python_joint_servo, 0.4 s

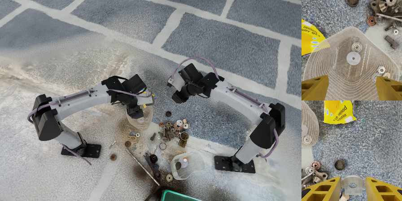R joints 46 103 90 -51 -6 -12, 290 -72 170, 23 39 -89, 86 -50 0, 28. L joints -52 90 76 -56 8 20, 202 110 158, 11 -33 -94, -95 -30 0, 57. Camera -135 34 888, 47 3 -88, 9 -100 2
right.servo_j([0.808, 1.790, 1.568, -0.890, -0.098, -0.214])
right.gripper.move(0.028)
left.servo_j([-0.900, 1.578, 1.319, -0.978, 0.136, 0.345])
left.gripper.move(0.057)

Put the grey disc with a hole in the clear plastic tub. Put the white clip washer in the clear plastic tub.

right.gripper.move(0.024)
left.servo_j([-0.928, 1.427, 1.232, -0.895, -0.006, 0.035])
